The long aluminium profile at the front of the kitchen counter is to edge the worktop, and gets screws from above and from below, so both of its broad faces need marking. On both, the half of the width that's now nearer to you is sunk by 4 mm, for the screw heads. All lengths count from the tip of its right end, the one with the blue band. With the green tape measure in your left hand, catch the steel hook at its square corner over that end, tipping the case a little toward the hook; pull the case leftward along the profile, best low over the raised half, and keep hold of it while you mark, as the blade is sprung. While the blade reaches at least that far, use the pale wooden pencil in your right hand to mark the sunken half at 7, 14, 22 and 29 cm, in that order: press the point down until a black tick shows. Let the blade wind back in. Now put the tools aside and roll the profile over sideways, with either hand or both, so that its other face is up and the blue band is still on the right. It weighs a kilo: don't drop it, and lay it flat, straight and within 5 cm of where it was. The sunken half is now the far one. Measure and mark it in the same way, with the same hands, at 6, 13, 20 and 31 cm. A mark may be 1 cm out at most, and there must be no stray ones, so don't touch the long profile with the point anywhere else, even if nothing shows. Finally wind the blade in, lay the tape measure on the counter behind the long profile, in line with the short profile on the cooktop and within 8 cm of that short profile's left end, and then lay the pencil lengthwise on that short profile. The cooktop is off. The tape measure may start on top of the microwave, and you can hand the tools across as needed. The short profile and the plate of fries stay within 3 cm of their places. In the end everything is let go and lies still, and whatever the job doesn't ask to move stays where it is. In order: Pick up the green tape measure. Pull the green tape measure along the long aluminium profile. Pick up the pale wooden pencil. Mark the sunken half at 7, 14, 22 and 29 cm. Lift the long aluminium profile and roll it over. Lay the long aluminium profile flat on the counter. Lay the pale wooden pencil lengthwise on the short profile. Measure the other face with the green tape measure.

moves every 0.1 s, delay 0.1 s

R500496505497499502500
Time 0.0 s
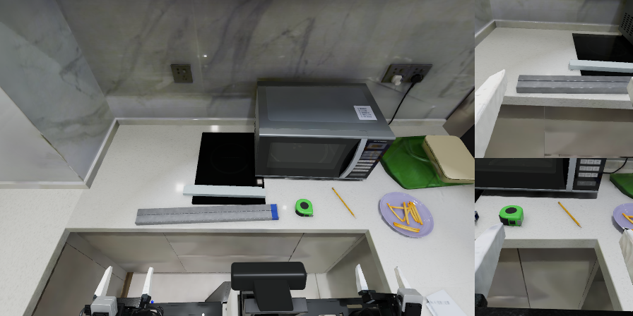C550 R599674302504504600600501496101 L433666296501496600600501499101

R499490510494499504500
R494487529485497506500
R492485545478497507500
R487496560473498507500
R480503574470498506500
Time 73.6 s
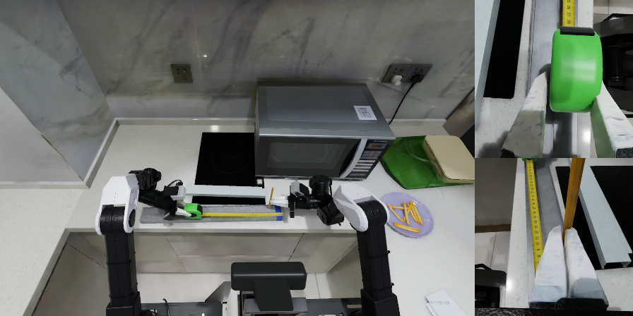C550 R531697366403518513513499599006 L455702356576565502502500400034

R497514499 L486502502
R498509498 L495502501
R498508498497500499495 L497501501
R498508498497501499495 L498501501
R498508498497501499495 L498502501
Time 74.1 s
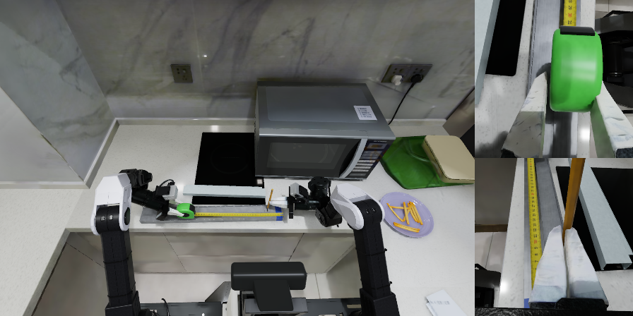C550 R531699366402516513512496599006 L450702356576565502504499400034

R498509498497500499495 L498502501
R498508498497500499495 L498501501
R498508498497500499495
R498508498497500499495
R499508498497500499495
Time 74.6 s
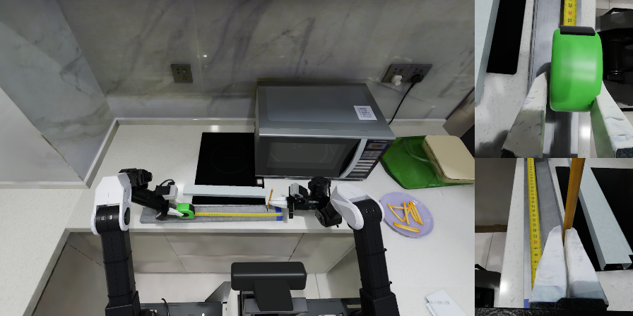C550 R531699366402516513512496599006 L450702357575566502503499400034

R499508498497500499495
R498508498497500499495
R499508498497500499495
R499496498497500499495
R499485498497500499495
R497478498
R495472500
R480477501504500501495
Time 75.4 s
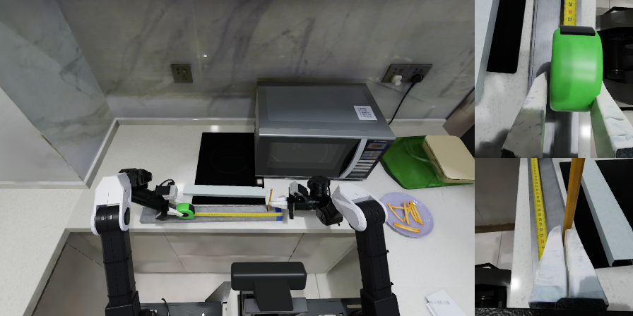C550 R530698365403520512513504599006 L450702357575566502503499400034

R465484502505500501495
R455491498504498501495
R453496497503498501495
R469503498503498501495
R484508498503498501495
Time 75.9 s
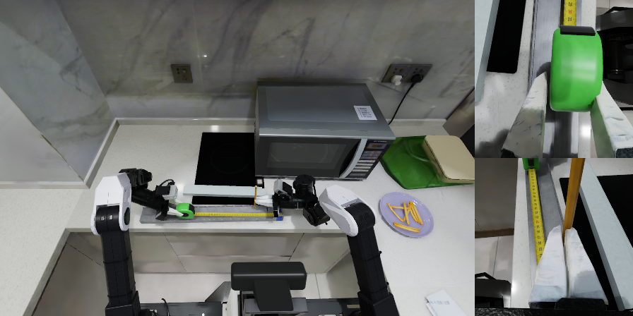C550 R515695365403520513514502599006 L450702357575566502503499400034

R496513501
R499513502
R499507501
R500503501
R500494500
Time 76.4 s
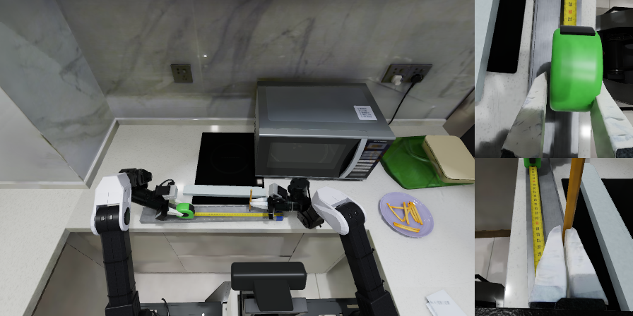C550 R513699365402518513512498599006 L450702357575566502503499400034

R500485500
R499478500
R496472501
R480477502503500502495
R465483501504499503495
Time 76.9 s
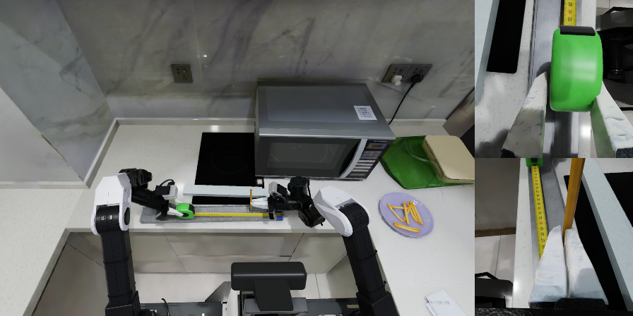C550 R512697365403521513514503599006 L450703357575566502503499400034

R455491498504498502495
R454497497502498501495
R469503497
R484508498
R495512500
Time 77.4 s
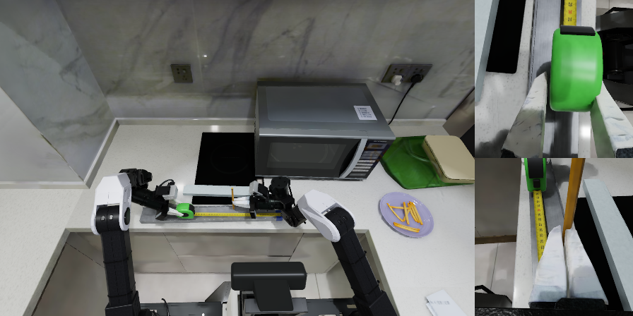C550 R496696364403520512512501599006 L450703357575566502503499400034

R498512502
R499506502
R500504501
R500494500
R500485500
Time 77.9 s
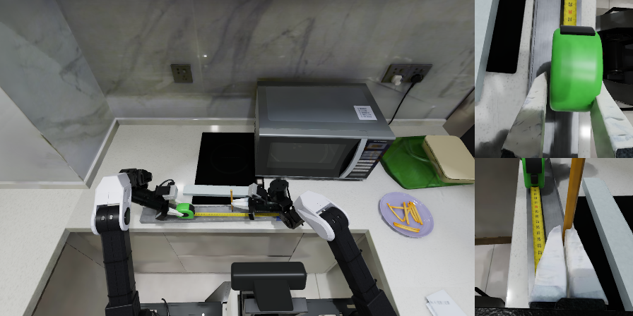C550 R495699364402518512512499599006 L450703357575566502503499400034

R499478500
R497472501
R479477501503500502495
R462480501504500503495
R451487497504498503495
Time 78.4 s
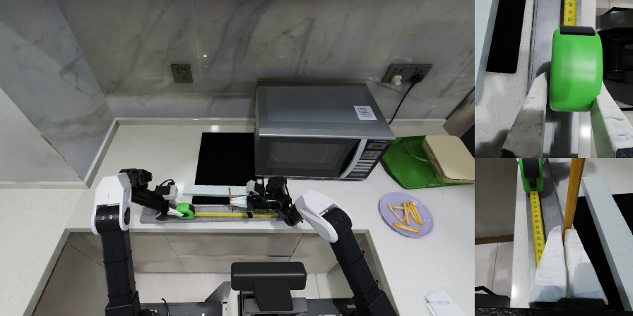C550 R492695365403521514514502599006 L450703357575566502503499400034

R450496495502498502495
R451499496
R451499496
R467503497
R483509498
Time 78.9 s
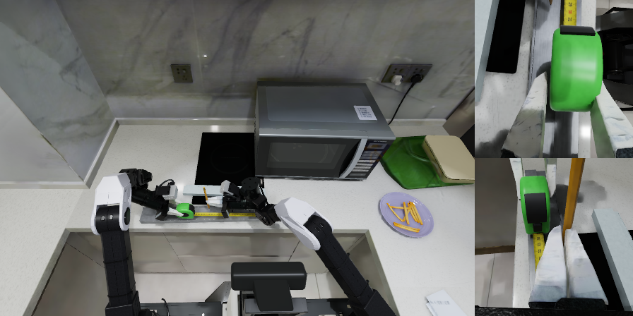C550 R470695363403519513513500599006 L450703357575566502503499400034

R495513500
R499513502
R500505502
R500502501
R500493500
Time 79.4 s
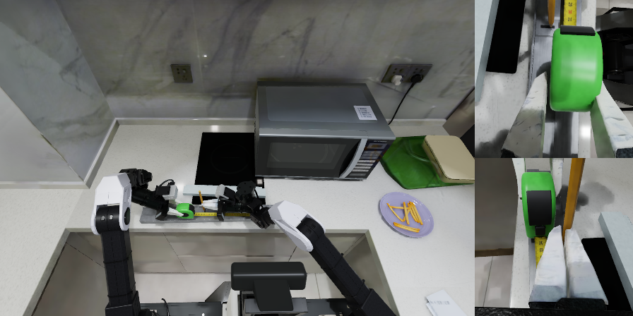C550 R467699363402517512512498599006 L450703357575566502503499400034

R500484500
R502477501
R502469501
R517471501501503501495
R531472502502505500495
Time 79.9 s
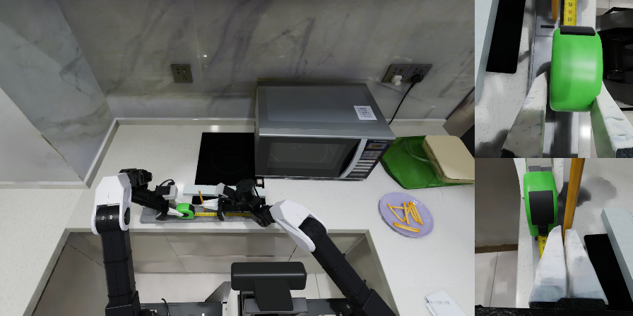C550 R469698362403522512513502599006 L450703357575566502503499400034

R552474505501509498495
R563471506502512497495
R569468505502513497495
R569466504502512498495
R569466505503512497495
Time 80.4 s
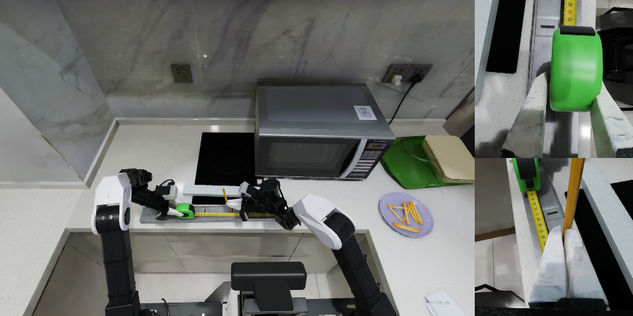C550 R494696363409532525528505596006 L450703357575566502503499400034

R569468505503512497495
R566470504503512497495
R564472504502512497495
R548475504503509498495
R533477504504506500495
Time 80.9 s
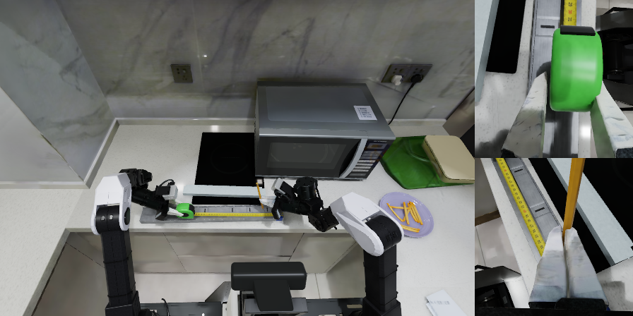C550 R524690364418541540545503589006 L450703357575566502503499400034

R516481503504503501495
R506486502503501501495
R502488502503500501495
R501489502503500501495
R501489502504500501495
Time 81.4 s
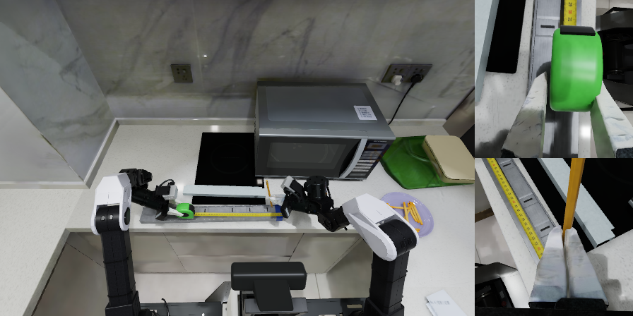C550 R530688365420542543549503587006 L450703357575566502503499400034

R501488502504500502495
R500491502503500501495
R500495501
R500498500
hold
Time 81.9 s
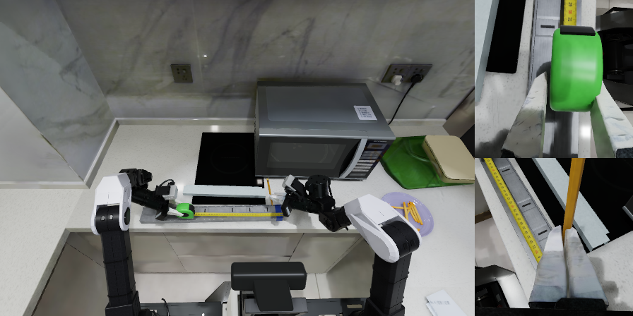C550 R530686365420540545549500587006 L450703357575566502503499400034

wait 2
R509500500495504502495 L508500500
R518500500491507503495 L516501500
R536500500485512505495 L536501499
R547500500480516507495 L553500499
R554499501478519507495 L564500498501503500490
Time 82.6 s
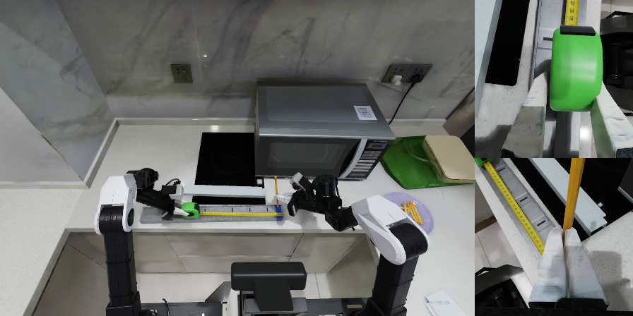C550 R539686365423543547558516580006 L457703358574567503506498400034

R554498501478519507495 L566500497501503499490
R550497501480517506495 L566500496501503499490
R545496502483515506495 L566499496501503499490
R536495503487512505495 L567499496501503499490
R530497503489510504495 L567499496501503499490
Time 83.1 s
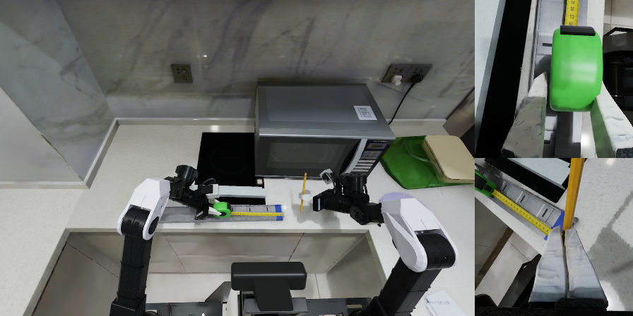C550 R561687365432554549573546551006 L487704359574568503506498400034

R520498502492507503495 L567500496501503499490
R513498502495505502495 L568499498501503498490
R505499501498503501495 L568499498501503498490
R502499501 L568499498501503498490
L562499497
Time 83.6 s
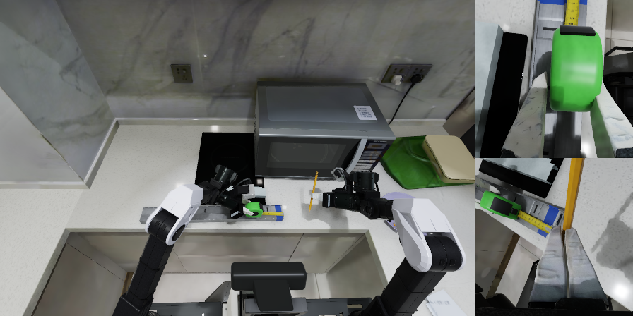C550 R569687366434557549575553539006 L517705360573568503506499400034

L556498497500503498490
L545498496
L539496496
R497500500498502501495 L522486497500501499490
R495501501497503501495 L509475498
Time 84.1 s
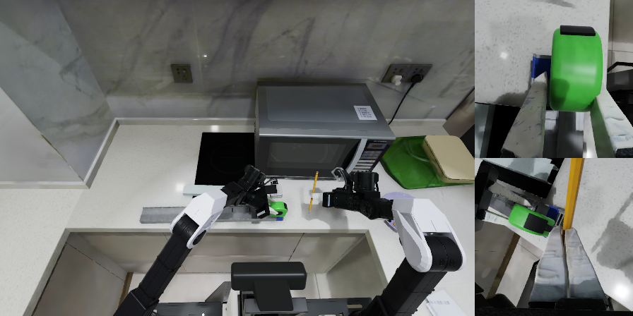C550 R569687366434557550575554538006 L538705361573568503505499400034

R487501502495507502495 L480475505500497497490
R480502502493510503495 L457478512502493495490
R471504501491512504495 L437488517501490496490
R467505502490515505495 L432495516500489496490
R464505501489515505495 L433496514500489496490
